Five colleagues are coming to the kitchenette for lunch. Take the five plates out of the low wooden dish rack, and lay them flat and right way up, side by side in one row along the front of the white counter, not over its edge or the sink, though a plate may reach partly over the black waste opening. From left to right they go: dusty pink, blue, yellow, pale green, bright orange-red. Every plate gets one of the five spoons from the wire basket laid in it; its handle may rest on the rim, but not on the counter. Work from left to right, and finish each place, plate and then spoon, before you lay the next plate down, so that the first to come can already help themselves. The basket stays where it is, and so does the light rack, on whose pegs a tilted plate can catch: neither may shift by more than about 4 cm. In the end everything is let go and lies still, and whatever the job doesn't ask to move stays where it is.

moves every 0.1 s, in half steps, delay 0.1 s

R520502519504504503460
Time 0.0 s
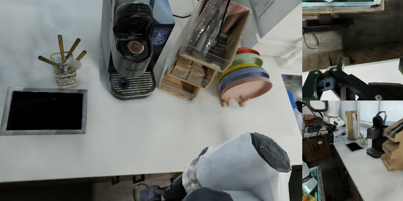C563 R543652246476594478403475501088e567577143

R540502540506508506460
R573504572513518511460
R602504595518526515460
R628502612520534521460
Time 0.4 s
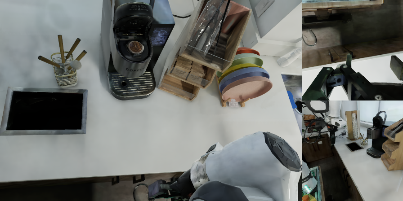C563 R548653252471594483404471506061e567577145

R640502622523538522467
R643500627524542523476
R639498629525546525486
R637496630525550525495
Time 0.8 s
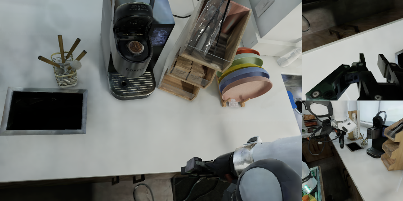C563 R568653269459591502411460521025e568573152

R639496629527552524500
R641494628526552522500
R644494626527554520500
R649494626527556515500
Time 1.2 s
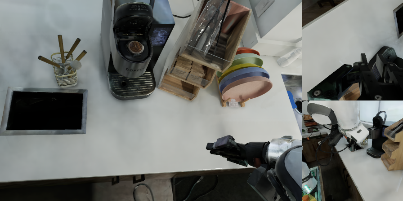C563 R588653287452583527425445537023e571570163

R649496626527558512500
R649498626528558510500
R647498627529558507500
R646500630529558503500
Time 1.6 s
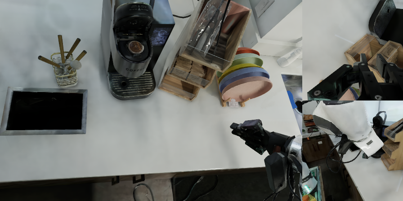C563 R613652306460572557446432549023e573568177

R647502631530560500500
R643508636530558497500
R642514639529558495500
R628524638526554493500
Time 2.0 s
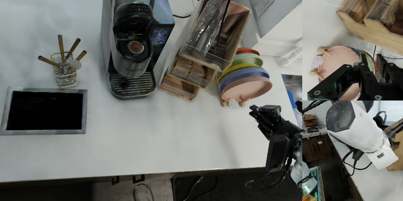C563 R633651324480559578465421551023e573569193

R613532636522548490500
R582538621518536490500
R558538605513528491500
R537526571507516492500
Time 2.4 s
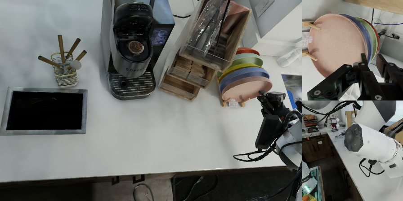C563 R644656339497551586474416548023e571573211

R526510543503510494500
R519496522502506495500
R516486509503504496500
R512486505
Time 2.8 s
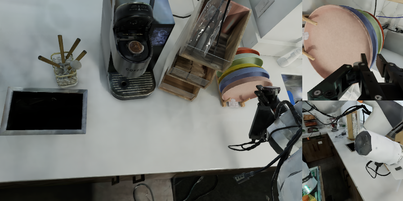C563 R647660346501550586474417549023e570576220

R511488503
R508492502
R505496502
hold
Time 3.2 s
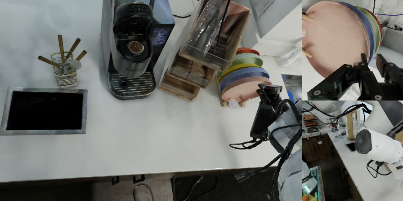C563 R648658347503549587475416548023e570576220

hold
hold
hold
hold
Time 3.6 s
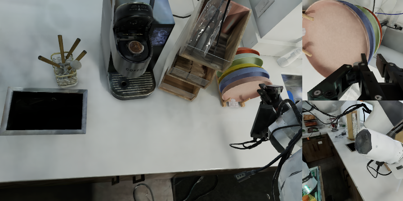C563 R648658346503549587475416548023e570576220

hold
R500510516
R500518534
R502524549
R503530560
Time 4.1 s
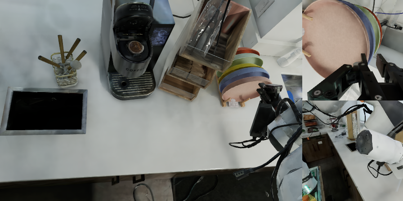C563 R648658348504549587475416548023e570577222

R506528556
R506526549
R505520543
R504516537
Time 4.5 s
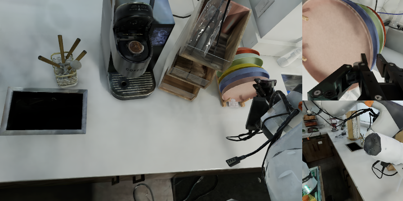C563 R648663355504550587473417549023e569582229

R501512536
R500512534
R499512535
R499512535
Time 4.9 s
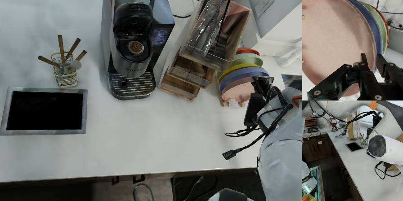C563 R649665360505550587472417549023e569585233

R497508527
R496504518
R495500512503498505500
R496498509503498505500
